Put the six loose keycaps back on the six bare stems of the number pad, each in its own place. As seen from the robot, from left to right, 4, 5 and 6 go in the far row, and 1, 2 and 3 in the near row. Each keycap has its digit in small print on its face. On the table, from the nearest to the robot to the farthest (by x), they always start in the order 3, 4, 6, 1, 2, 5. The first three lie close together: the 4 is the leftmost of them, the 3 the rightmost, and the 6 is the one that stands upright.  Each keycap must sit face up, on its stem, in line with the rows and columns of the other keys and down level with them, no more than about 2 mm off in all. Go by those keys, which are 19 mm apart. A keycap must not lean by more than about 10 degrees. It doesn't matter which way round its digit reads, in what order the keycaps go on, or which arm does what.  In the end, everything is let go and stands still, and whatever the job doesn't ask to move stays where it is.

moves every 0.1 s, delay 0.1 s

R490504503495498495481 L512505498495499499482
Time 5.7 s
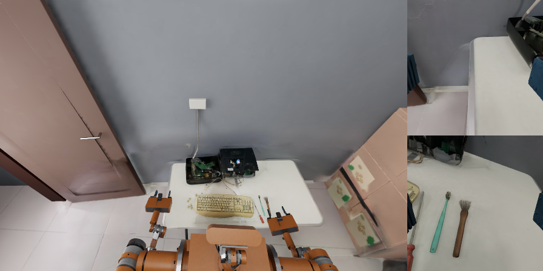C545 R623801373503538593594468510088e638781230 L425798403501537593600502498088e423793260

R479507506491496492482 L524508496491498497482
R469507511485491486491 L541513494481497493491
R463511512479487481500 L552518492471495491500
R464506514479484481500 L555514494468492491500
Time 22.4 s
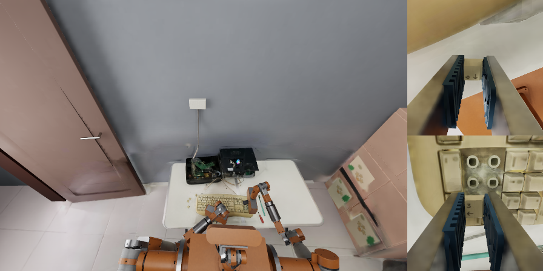C545 R585829386503600502505498600013e622783323 L522839365499600499589500454013e469784312

R505508500
R502504500 Le493501504
Le493502504
L498500501
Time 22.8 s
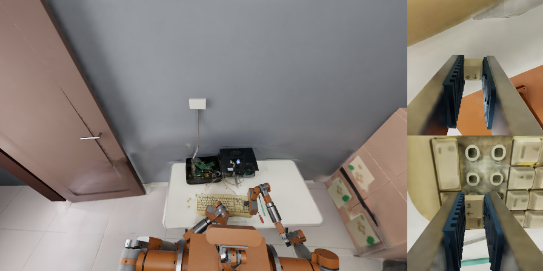C545 R587831386503600502505498600013e623783322 L522839364499600499589500454013e468784312

hold
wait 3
R501502500 L500501500
R501503499 L500502500
R501503499
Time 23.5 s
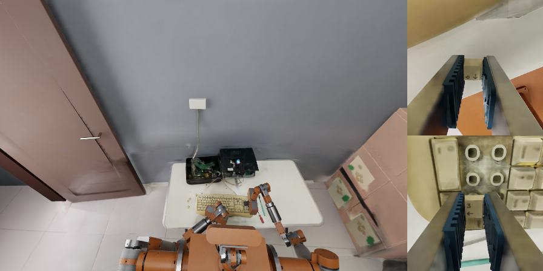C545 R587832386503600502505498600013e623783322 L522839364499600499589500454013e468784312

R501503500 L500502500
R501502500 L500503500
R500500500 L500500500
R500500500 L500500500
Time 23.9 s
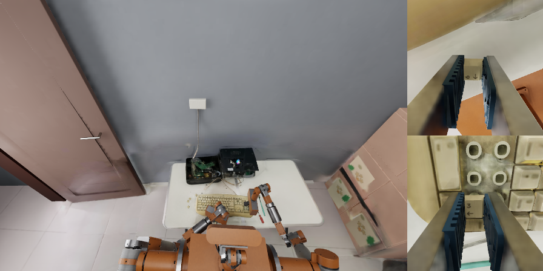C545 R587833386503600502505498600013e623784321 L522840364499600499588500453013e467784313

hold
L500499500
L500498499
L500499499
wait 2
R500501500 L500500500500500500514
R500502500 L500500500500500500511
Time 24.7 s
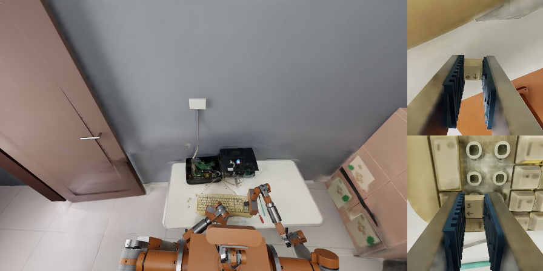C545 R587833386503600502505498600013e623784321 L522840364499600499588500453019e467784312

R500502500 L500500500500500500505
R500502500
R500502500
R500503500 Le494500506
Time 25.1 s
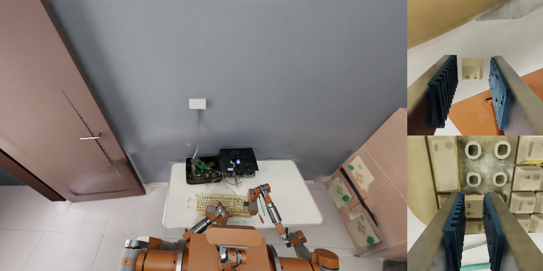C545 R587834386502600502505498600013e623784321 L522840364499600499588500453025e467785313

Le494500506
L499500501
hold
hold
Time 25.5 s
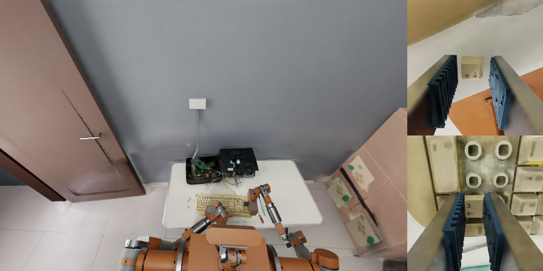C545 R587834386502600502505498600013e623784321 L522840363499600499589500454025e466785314

R500500500500500500514 L499489501500501500500
R500500500500500500506 L498478502500502500500
R500495500 L489470515503513498500
R500490500 L479466527505524497500
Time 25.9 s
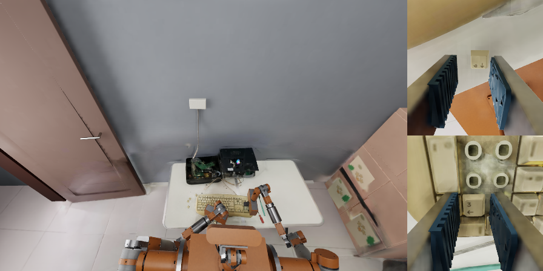C545 R587834386503600502505498600019e623784321 L520832366501600500583499445025e463784318

R499494500500500500488 L470479536506530498500
R500498501500500500488 L467491539507533498500
R500502500 L465497538509533499500
R500505500 L466499536509534500500
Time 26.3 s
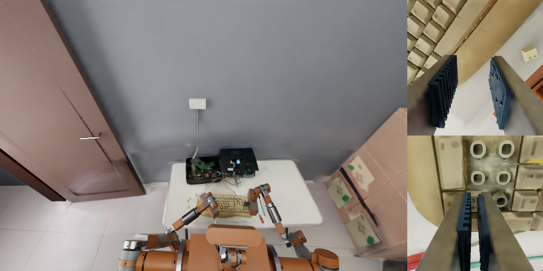C545 R587833385503600502505498600004e623784321 L508826382507599509547504412025e447782330

R500504500 L468500534509534501500e456493518
R500503500 L468500534510533502500e458492514
R500502500 L468500534510533503500
L467499535510533503500
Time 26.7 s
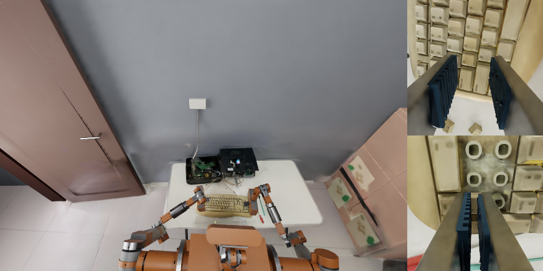C545 R587834386503600502505498600004e623784321 L496826397513598517495518402025e427778339

R496488499500501500520 L464502538511532504500
R493476497500501500520 L463504540511531505500e462485508
R470480490500504501511 L469512532509524504500e475492502
R449486483500508501500 L477519525507516503500
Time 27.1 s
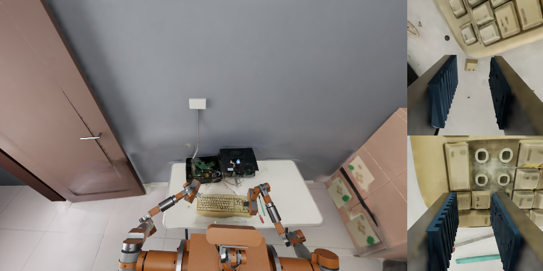C545 R582827384503600501509498600024e618783322 L483828414519595526451532419025e412772344

R440492479500510501500 L489520512503509502500
R438498477500511501500 L501517502501503501500
R438500476500512502500 L504512499e510508494
R438500476499512502500 L504508498e510508494
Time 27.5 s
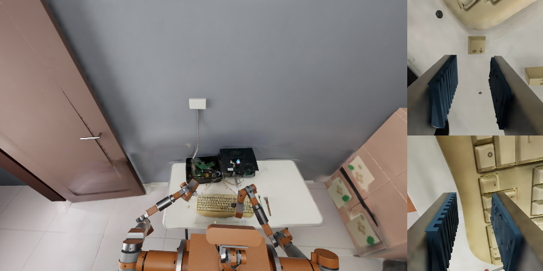C545 R556825376502600501526498596024e599783320 L481835417520594527444534424025e409772343

R438500476499511501500 L502504499
R438501476499511501500
R447510479499509501500
R456517482499506501500
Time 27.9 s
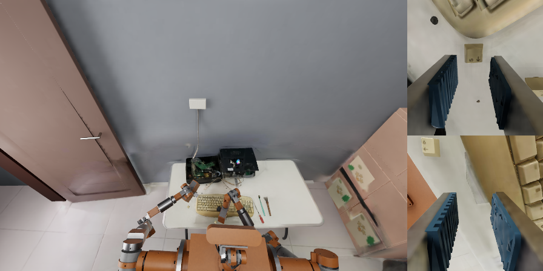C545 R530828368501600500542500591024e581782315 L481836417520594527444533424025e411774342

R473519487499503501500
R486518492 Le505504497
R494514496 Le505504497
R496509497
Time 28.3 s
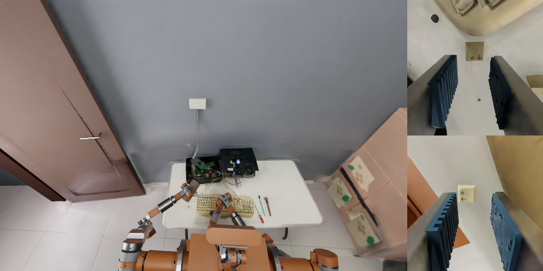C545 R522835364500600499544501590024e575781311 L481836417520594527444533424025e412774341

R498504499
hold
hold
hold
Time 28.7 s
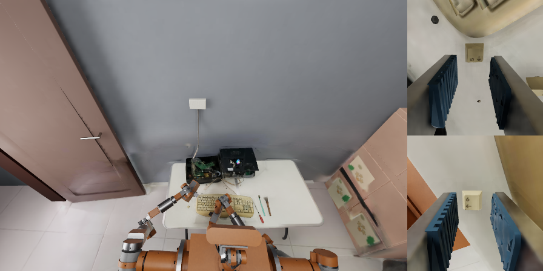C545 R522836364500600499544501590024e575782310 L481836417520594527444534424025e412775341

R500501500500501500500 L501502500
R501502500 L502503499
R501503499 L502503499
R501503500500501499500 L502503500
R501503500 L503503499
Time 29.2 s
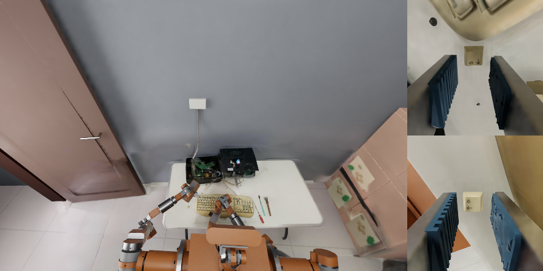C545 R522837364500600499546501589024e575782310 L482837417520594527444533424025e413775341

R501503500 L502503499
R500503499 L501503500
R500503499 L501504501
R500503500 L501503501
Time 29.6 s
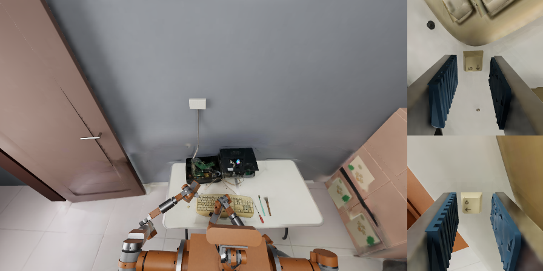C545 R522838364501600499546500589024e575782310 L483839417520594527444533424025e413775340

R500502500 L500502500
R500502500 L500502501
R500502500501501500495 L500501500500500500495
R500501500501501500495 L500500500500500500495
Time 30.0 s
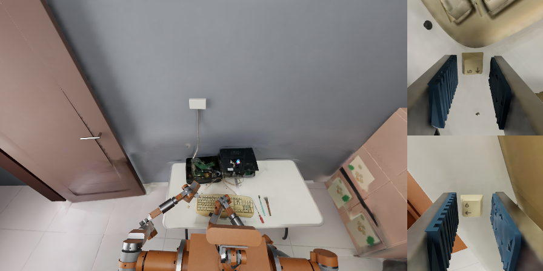C545 R522840364501600500546500589021e575782310 L483840417520594527444533424022e414775340

R500500499500500500491 L500500500500500500491
R500500500500500500491 L500500500500500500491
R501500500500500500493 L500500500500500500493
R500500500500500500494 L500500500500500500494
